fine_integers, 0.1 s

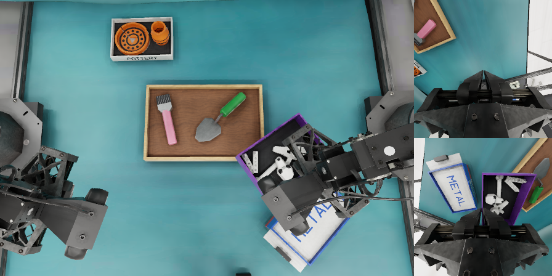R -90 -189 128, -2 2 -100, 84 55 -1, 3. L -125 246 154, 0 -1 -100, -94 33 -1, 1. Camera -128 -3 673, 20 0 -98, -2 -100 0
-8968,-18893,12812,-14794,-27405,-80,273,-12471,24586,15382,18195,-25595,161,125

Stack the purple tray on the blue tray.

-11723,-20859,12712,-14084,-27929,158,0,-12459,24569,15384,18193,-25595,174,200
